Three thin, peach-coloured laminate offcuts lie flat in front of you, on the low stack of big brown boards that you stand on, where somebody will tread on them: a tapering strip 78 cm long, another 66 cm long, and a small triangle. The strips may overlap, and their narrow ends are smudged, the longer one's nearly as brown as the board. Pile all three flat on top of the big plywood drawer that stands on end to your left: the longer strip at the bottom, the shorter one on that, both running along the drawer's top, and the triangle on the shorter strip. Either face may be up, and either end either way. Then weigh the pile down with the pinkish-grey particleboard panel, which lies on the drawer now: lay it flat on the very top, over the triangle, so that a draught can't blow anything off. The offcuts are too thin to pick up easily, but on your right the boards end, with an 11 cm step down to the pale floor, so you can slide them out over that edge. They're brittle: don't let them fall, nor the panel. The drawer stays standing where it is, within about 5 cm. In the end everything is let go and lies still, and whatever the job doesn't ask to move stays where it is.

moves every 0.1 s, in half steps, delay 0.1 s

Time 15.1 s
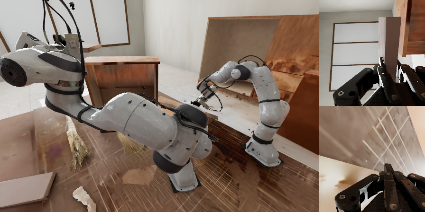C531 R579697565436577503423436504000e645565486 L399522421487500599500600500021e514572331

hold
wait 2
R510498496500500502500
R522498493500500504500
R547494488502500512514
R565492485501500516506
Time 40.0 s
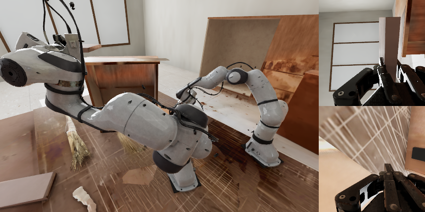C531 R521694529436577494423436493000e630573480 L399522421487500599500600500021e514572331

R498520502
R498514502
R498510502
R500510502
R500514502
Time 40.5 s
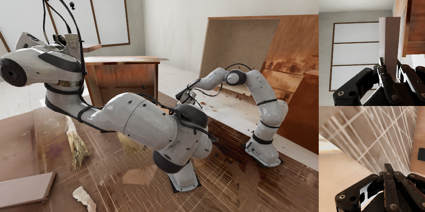C531 R521698530437577494423436493000e629576482 L399522421487500599500600500021e514572331

R500512502
R498506500
R498504500
R498504500
R500504502
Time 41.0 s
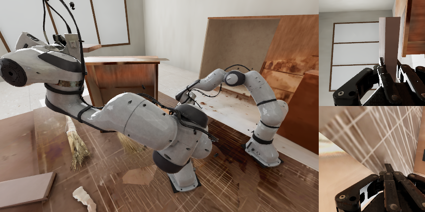C531 R521701530437577494423436493000e629577483 L399522421487500599500600500021e514572331

R500504500
R500504500
R500504500
R500504500
R500504500
R502504500
R502504500
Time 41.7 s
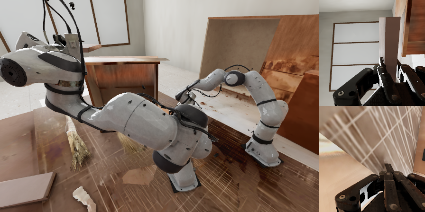C531 R520701530436577494423436493000e629578483 L399522421487500599500600500021e514572331

R502504500
R502504500
R502504500
R502504500
R502504500
R502504500
R502504500
R502504500
R502504500
R502502500
R502498500
hold
R504498502
R508498504
R510498508
R514498511
R516498511
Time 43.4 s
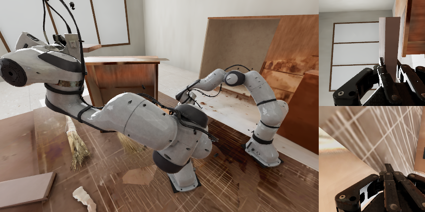C531 R521701531436577494424436493000e629578483 L399522421487500599500600500021e514572331

R520498513
R521498515
R519500515
R519500515
R519500515
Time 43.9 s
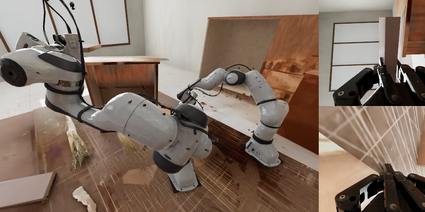C531 R525701535436577494424436493000e631577485 L399522421487500599500600500021e514572331

R521498515
R521498515
R519498515
R519500515
R519500515
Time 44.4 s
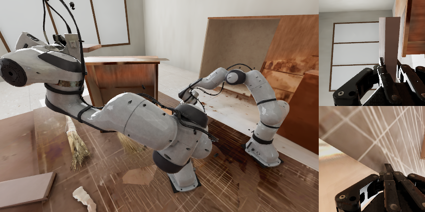C531 R529701539436577494424436493000e633577486 L399522421487500599500600500021e514572331

R519498515
R519500515
R519500515
R519500517
R519500517
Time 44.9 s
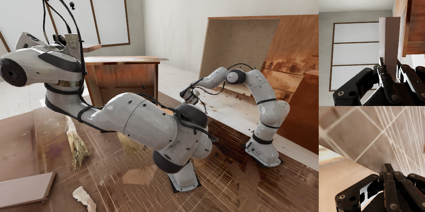C531 R532701543436577494424436493000e635576488 L399522421487500599500600500021e514572331

R519500517
R517500517
R517500517
R517500517
R517500519
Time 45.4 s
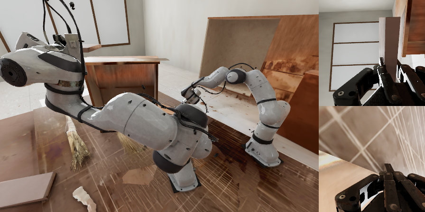C531 R536701547436577494424436493000e637576489 L399522421487500599500600500021e514572331

R517500519
R515500519
R500500500
R500500500
R494500492
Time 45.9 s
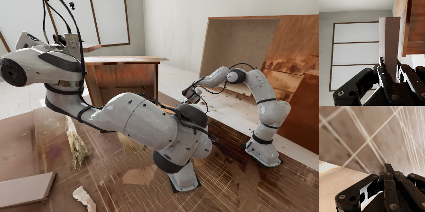C531 R538701550436577494424436493000e638576490 L399522421487500599500600500021e514572331

hold
hold
hold
R504494500
R504488500500496500500
R504484500500490500500
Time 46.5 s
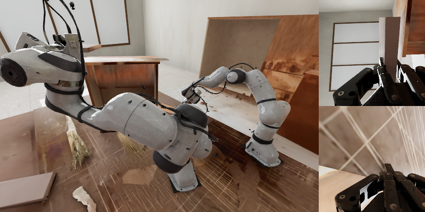C531 R538701549437577494423436492000e637576490 L399522421487500599500600500021e514572331

R502480502500484500500
R502488506498484500500
R502498504498488500500
R500506502500494500500
R496506500
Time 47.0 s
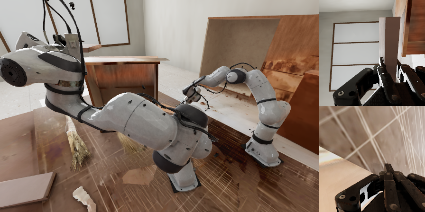C531 R539700550438577486424437485000e638576491 L399522421487500599500600500021e514572331

R494500502
R494500502
R494502502
R496502500
R496502500
R496504500
R496504500
R496504500
R496504500
R496504500
R496504500
R498504500
R498504500
R498504500
R498504500
R498504500
R498504500
R498504500
R498504500
R498500500
R498498500
hold
R500498502
R504498504
R506498508
R510498512
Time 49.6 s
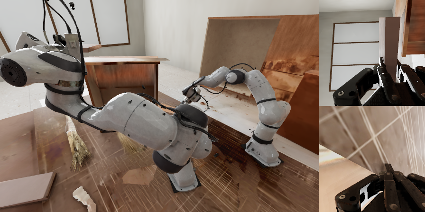C531 R540701551438577486424436484000e638577491 L399522421487500599500600500021e514572331

R509498514
R511498516
R509498518
R509498518
R509498520
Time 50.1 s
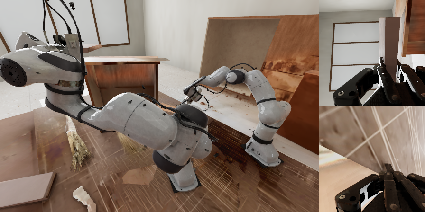C531 R543701554438577486424436484000e640578492 L399522421487500599500600500021e514572331

R509498520
R509498520
R507498518
R509498518
R509498520
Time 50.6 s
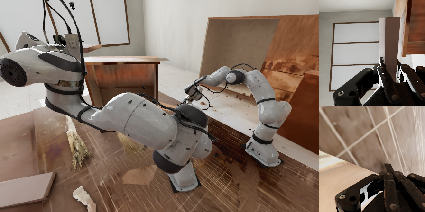C531 R546701559438577486425436484000e641579494 L399522421487500599500600500021e514572331

R509498522
R507498520
R507498520
R507500520
R507500522
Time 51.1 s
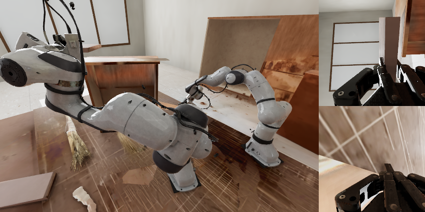C531 R548701564438577486425436484000e642580496 L399522421487500599500600500021e514572331

R507500520
R507500518
R505500514
R504500512
R502500508
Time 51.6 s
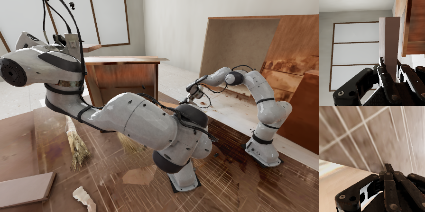C531 R550701568438577486425436484000e643582497 L399522421487500599500600500021e514572331

R500500506
R500494504
R500490504
R498478502
R496468502
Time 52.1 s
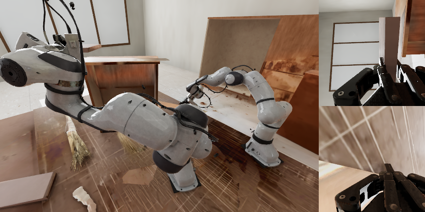C531 R551700569438577486424436484000e643582497 L399522421487500599500600500021e514572331

R498472500
R500488498
hold
R496494500
R496492502
